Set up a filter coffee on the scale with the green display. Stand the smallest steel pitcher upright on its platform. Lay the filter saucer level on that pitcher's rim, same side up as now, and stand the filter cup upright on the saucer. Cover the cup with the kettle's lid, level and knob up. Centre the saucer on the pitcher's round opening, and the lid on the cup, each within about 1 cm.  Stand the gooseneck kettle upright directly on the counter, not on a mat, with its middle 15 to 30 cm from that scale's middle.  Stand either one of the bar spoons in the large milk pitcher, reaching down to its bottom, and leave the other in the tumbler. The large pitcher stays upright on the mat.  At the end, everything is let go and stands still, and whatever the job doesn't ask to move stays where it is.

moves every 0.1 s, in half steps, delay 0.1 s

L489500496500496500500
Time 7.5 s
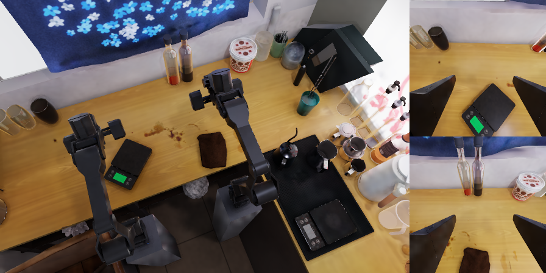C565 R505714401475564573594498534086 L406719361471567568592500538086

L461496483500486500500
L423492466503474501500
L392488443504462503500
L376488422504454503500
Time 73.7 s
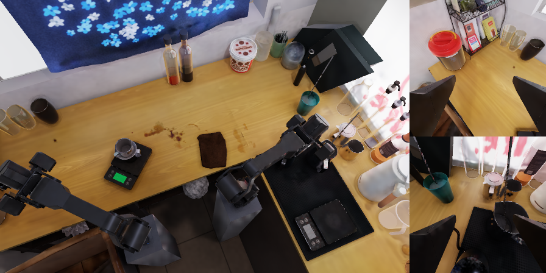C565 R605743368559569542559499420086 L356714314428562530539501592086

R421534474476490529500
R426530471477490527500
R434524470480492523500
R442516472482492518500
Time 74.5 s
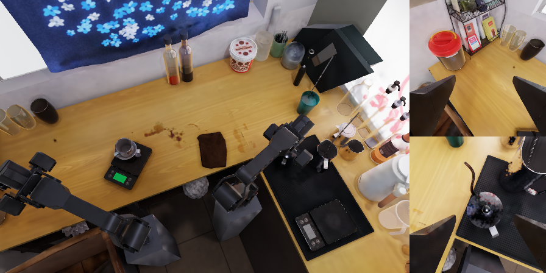C565 R581751358531591527568498427086 L356714314428562530539501592086

hold
hold
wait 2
R507518505
R523558515
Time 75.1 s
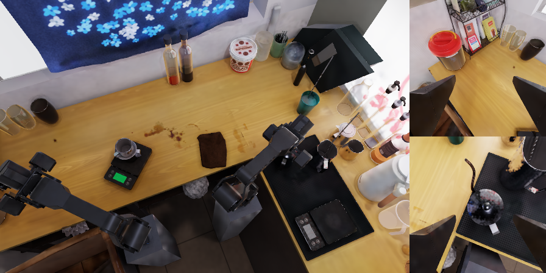C565 R581751358531592526569498427086 L356714314428562530539501592086

R530592521
R522580514500502500500
R507540505
R500510500
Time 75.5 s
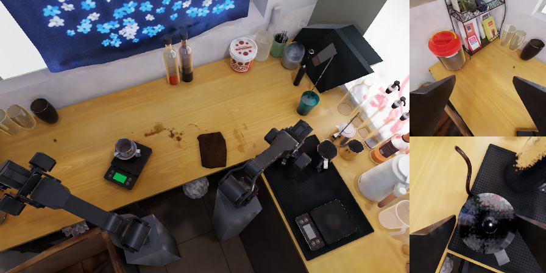C565 R585765361531591526568498427086 L356714314428562530539501592086

hold
hold
hold
hold
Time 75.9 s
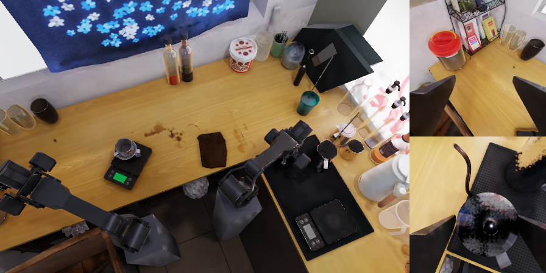C565 R585766361531592526568498427086 L356714314428562530539501592086

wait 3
R501498502500500500460
R501498502500500500460
R501500502500500500460
R500500500500500500460
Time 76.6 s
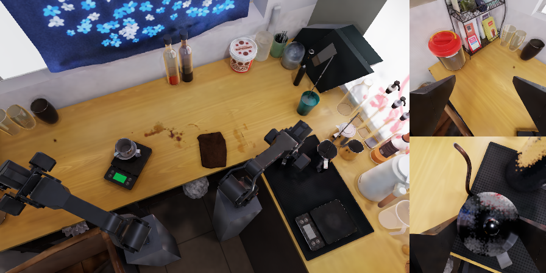C565 R585766361530592526568498427072 L356714314428562530539501592086

R500500500500500500460
R500500500500500500460
R500476500
R500450500
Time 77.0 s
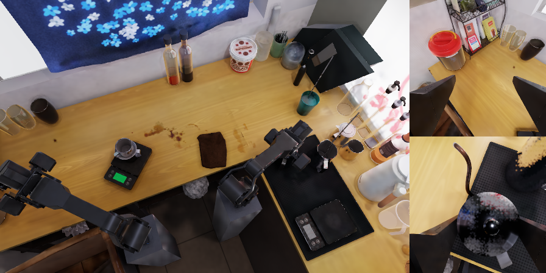C565 R585765361530592526568498427072 L356714314428562530539501592086

R500440500
R500446500
R500470500
R501488502
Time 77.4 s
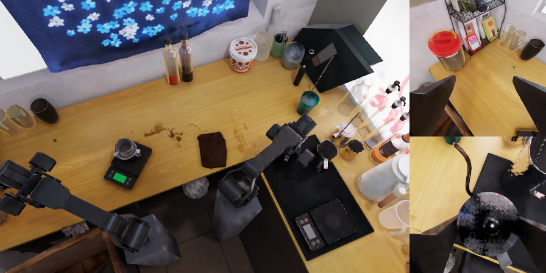C565 R585756361530592526568498427072 L356714314428562530539501592086

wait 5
R498498505500498500490
R493496517500492500490
R488494535500486500490
R480492554500478500490
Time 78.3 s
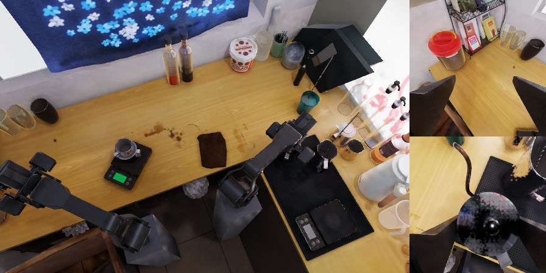C565 R584754363529592527570498429072 L356714314428562530539501592086

R468492571500472500490
R455490586500466500490
R440490596500460500490
R424488604500456500490
